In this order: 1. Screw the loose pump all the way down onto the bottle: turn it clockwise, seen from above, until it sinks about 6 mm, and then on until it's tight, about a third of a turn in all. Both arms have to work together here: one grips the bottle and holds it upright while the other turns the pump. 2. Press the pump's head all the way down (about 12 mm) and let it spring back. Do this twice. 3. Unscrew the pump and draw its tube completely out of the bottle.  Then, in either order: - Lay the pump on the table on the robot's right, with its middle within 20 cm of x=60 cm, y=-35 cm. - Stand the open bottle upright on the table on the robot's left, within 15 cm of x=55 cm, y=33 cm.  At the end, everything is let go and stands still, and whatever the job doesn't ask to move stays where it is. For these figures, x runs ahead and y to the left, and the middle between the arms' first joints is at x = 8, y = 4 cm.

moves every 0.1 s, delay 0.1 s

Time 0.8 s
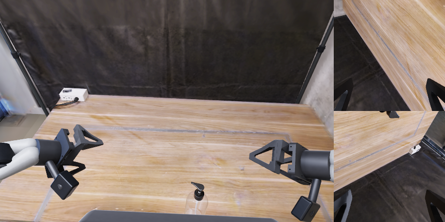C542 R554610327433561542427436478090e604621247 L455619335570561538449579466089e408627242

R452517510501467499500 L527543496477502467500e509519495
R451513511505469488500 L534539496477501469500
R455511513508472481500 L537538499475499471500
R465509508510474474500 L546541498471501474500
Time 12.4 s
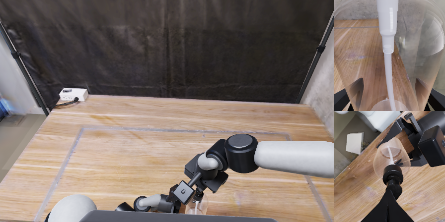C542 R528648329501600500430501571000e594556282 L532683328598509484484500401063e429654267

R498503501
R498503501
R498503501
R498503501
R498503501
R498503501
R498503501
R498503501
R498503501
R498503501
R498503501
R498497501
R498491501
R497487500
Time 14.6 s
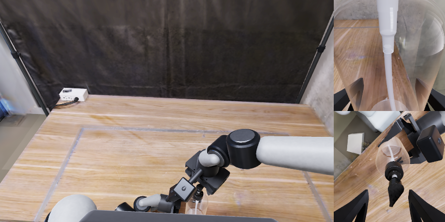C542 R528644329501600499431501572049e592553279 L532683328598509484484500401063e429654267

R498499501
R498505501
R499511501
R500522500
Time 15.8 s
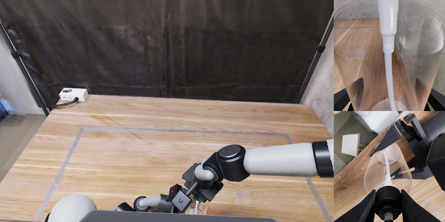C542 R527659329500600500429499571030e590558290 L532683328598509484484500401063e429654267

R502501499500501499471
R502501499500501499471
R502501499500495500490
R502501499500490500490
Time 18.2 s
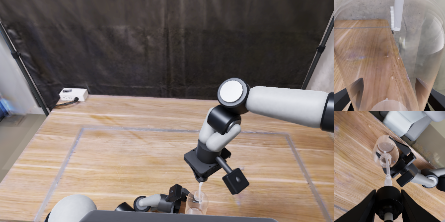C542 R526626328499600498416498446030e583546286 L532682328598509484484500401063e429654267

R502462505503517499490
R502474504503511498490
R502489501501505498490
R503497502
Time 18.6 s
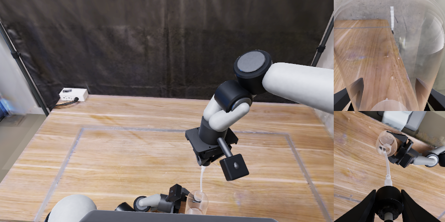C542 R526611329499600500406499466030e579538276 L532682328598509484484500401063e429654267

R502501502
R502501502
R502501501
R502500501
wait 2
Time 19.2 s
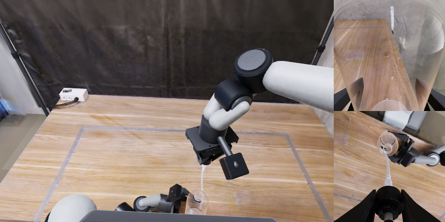C542 R526611329500600500406500466030e578538275 L532682328598509484484500401063e429654267

hold
hold
R505500503498506500490 L498498502
R509500505495512499490 L496496503500499500490
R519500510491523499490 L487493508500497500490
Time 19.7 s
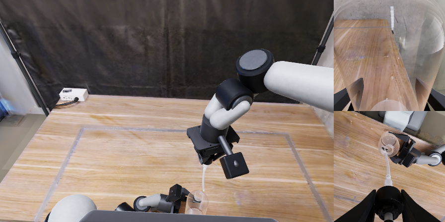C542 R528612330501600496403500475030e578537276 L532682328598509484484500401063e428654267

R523498513488530499490 L477489514500494500490
R529500516487535499490 L465491522500492501490
R528501516486536501490e510509505 L459493523500491500490
R529505516486536504490e518514505 L453496527500490500490
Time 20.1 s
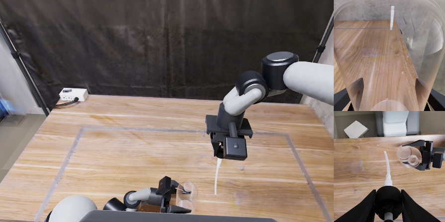C542 R539612336496598479403501523030e577539276 L519678338599510495495500400063e423651266

R530510516486537507490 L452497527500490500490
R533514516486538508490 L452498527500490500490
R532516516487538510490 L450500528499489500490e494496494
R531519516489538512490 L451500527499489500490e496498495
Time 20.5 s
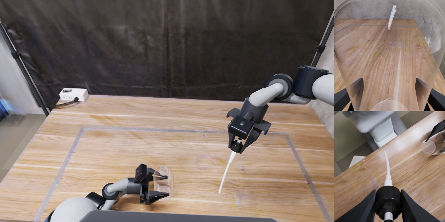C542 R551616342469590470429499570030e584544277 L499676352599509511511501401063e418648265

R531522517490538513490 L452500526499490499490
R530525519493539514490 L453502526499491499490
R531528519495539515490e524522490 L450502528500490500490
R532532519497539516490e525524488 L451500529501490500490
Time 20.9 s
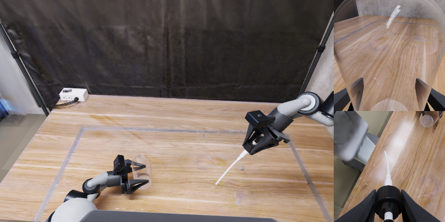C542 R564626349441579485476500597030e591551275 L479678364596510527527499404063e417647266

R532534519499540517490 L451498530501490500490
R532538518501539516490 L452499530501491500490
R533540518503539515490 L454499530501491499490
R534545517504539515490 L459501527501492499490e508504517
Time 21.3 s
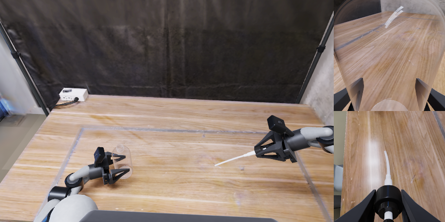C542 R577640358427563526532498595030e598560274 L459679377591511541541499409063e418646271

R534547517506538515490 L465502523501493499490e509505517
R534552516508538513490 L477505516502495499490
R536554516509539511490e513544515 L485506511502497500490
R535557516511538510490e510554519 L493505506
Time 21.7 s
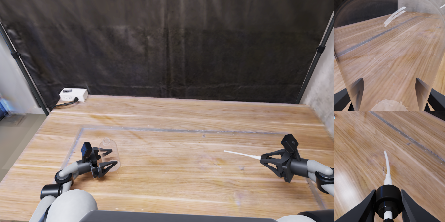C542 R591660365443544570577498564030e602574278 L447682385587510549549500413063e420647276

R533559515512537509490 L498502503
R525564507507529507490 L501501500500501500528
R515557506506521505490 L501501499500501500528
R507540507505512503490 L501501499500501500524
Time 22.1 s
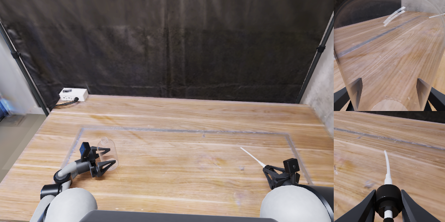C542 R602682370474528593596499527030e603596285 L446683386586510550550501413085e421648278

R503532502502505502490e495535503 L501501499500501500506
R502519500e498521499 L495499495
R502512498 L490497492
R500507497499500499540 L476494485
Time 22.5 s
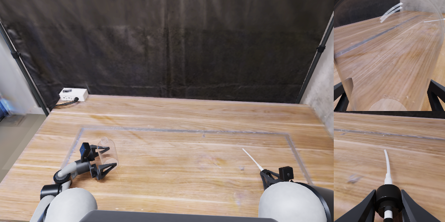C542 R603690371479525594598500522030e601607288 L445683385587509549549500413089e420647277

R499505498499500500540 L466492478
R500501500500500500540 L462487475
R501501500500501500520 L465483474
R502495497500501500506 L473485480
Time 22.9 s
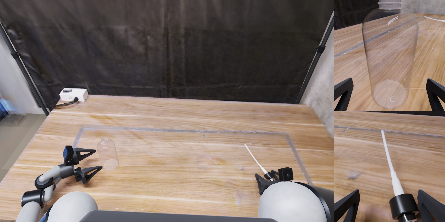C542 R603691371478525594597500522075e601607288 L430677377586509549550501413089e416645272

R503488495 L482491486
R505475488 L495496492
R510463486 L500500495
R512457485 L500500498
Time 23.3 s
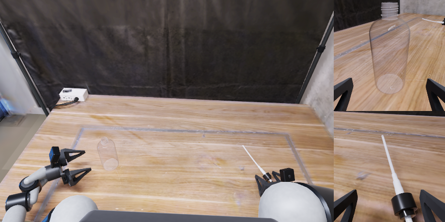C542 R602684366477527594597502523076e603600285 L425675373587510549549500413089e414643269

R512457485
R510467489
R509478492e506482484
R505490496e504492489
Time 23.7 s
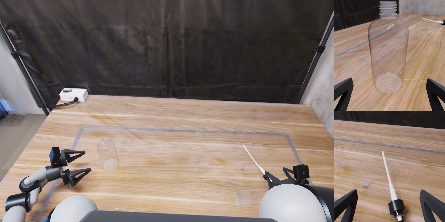C542 R604671362477526594597501523076e606589279 L425675373587509549549500413089e414643269

R504497498
R504501498
R504499499
R504499500
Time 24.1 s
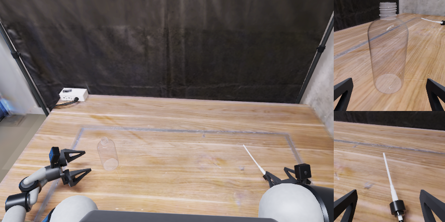C542 R604670361478526594597501523076e606587277 L425674373587509549549500413089e414643269

R504499500
R502499500
hold
hold
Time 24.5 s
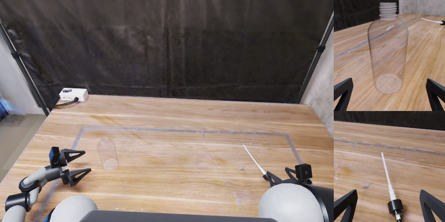C542 R605670361479526594598500522076e606587277 L425674373587509549549500413089e414643269

hold
hold
hold
hold
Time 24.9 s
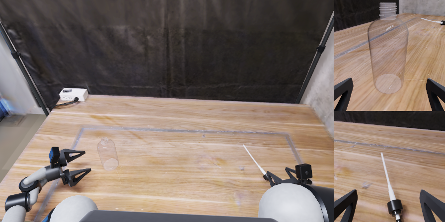C542 R605670361479526594598500522076e606587277 L425674373587509549549500413089e414643269

hold
hold
hold
hold
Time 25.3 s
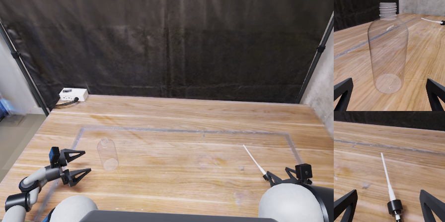C542 R605670361479526594598500522076e606587277 L425674373587509549549500413089e414643269

hold
hold
hold
hold
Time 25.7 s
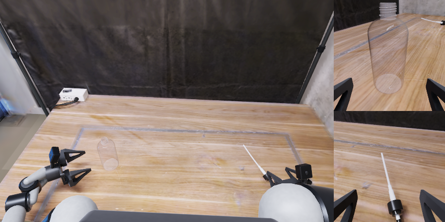C542 R605670361479526594598500522076e606587277 L425674373587509549549500413089e414643269

done
